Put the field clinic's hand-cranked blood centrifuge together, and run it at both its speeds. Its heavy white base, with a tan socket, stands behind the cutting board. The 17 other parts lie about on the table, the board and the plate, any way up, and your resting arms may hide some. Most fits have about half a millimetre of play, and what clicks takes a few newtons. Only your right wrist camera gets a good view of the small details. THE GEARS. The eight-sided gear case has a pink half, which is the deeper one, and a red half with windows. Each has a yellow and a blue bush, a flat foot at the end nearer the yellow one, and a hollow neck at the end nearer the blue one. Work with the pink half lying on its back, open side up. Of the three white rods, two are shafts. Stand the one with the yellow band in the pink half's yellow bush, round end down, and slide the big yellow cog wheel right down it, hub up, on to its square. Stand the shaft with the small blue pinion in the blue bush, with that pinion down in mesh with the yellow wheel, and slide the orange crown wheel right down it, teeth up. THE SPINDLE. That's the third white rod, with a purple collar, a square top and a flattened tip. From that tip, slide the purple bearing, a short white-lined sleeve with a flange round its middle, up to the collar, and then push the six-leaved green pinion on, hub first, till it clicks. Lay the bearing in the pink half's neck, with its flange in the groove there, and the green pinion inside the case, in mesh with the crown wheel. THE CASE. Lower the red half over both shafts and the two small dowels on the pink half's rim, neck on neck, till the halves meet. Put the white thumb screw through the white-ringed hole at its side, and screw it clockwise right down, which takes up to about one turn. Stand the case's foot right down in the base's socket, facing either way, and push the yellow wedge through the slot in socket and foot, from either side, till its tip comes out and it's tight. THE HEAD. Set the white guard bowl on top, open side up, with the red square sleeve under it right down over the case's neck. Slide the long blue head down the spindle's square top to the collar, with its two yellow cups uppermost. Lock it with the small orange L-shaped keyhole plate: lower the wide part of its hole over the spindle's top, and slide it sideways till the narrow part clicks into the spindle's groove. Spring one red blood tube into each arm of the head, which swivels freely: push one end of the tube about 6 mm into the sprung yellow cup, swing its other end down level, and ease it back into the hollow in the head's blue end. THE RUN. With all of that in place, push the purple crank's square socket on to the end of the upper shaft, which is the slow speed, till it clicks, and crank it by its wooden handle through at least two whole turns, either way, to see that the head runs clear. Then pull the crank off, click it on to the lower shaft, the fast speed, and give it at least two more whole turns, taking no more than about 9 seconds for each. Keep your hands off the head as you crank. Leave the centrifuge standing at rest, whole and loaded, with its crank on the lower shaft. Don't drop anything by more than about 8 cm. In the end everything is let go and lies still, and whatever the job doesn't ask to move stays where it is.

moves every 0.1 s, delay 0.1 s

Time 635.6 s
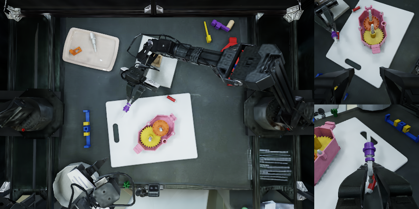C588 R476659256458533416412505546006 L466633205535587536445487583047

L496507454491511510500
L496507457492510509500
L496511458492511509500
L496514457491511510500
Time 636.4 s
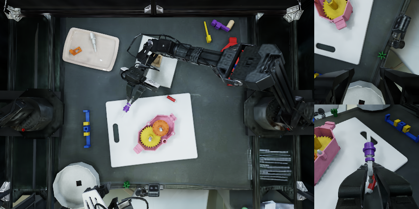C588 R476659256458533416412505546006 L464644181516598515468491594047

L500518475491508508500
L502519480492507507500
L503518483493506506500
L503510487494505504500
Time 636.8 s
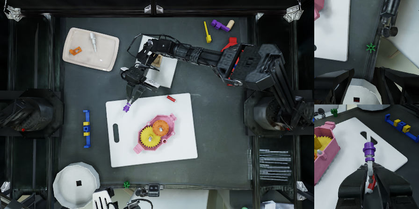C588 R476659256458533416412505546006 L463653173504600506479495598047

L504507489495503502500
L506506491495502501500
L505506493496502501500
L506505494496502500500
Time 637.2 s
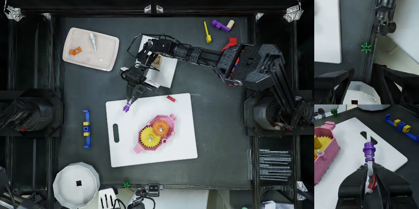C588 R476659256458533416412505546006 L463657172501600503482497598047

L505503494497502500500
L504500494497501499500
L505499495497501499500
L506500495497501498500
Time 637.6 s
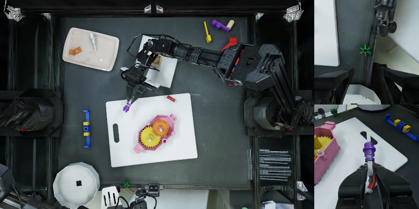C588 R476659256458533416412505546006 L464660172499600502484498599047

L506502496
L505499496
L504497497
L503496496
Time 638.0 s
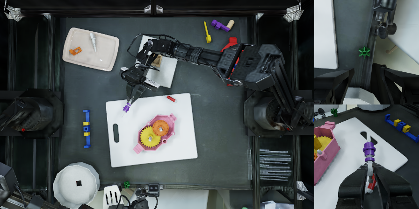C588 R476659256458533416412505546006 L465662172500600501483499599047

L503496496
L503496497
L503496497
L502495496
L502495496
L502495496
L502495496
L502495496
L502495497
L502495497
L501496498
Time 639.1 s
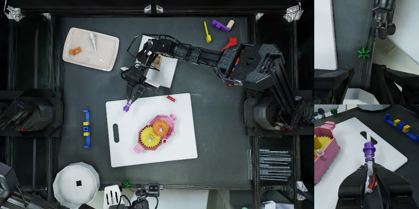C588 R476659256458533416412505546006 L465662171500600501484499599047

L501496498
L501496498
L501496498
L501496498
L501497499
L500498499
hold
